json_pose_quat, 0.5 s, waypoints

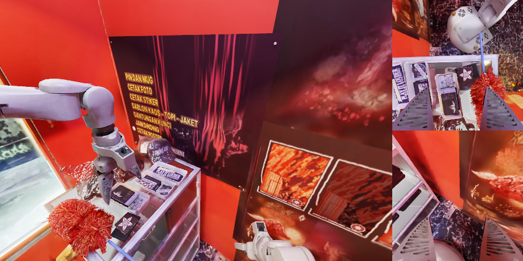R 439 -226 -214, 48 1 -88, -1 -100 -2, 119. L 449 286 178, 0 0 -100, -83 56 0, 119. Base. Camera 59 25 644, 87 0 -50, 0 -100 0
{"right": {"position": [0.439, -0.226, -0.214], "rotation": [0.009, -0.969, 0.009, -0.247], "gripper": 0.119}, "left": {"position": [0.449, 0.286, 0.178], "rotation": [0.001, 0.467, -0.884, 0.000], "gripper": 0.119}, "base": [0.000, 0.000, 0.000]}

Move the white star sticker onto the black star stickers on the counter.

{"base": [0.013, -0.006, 0.002]}
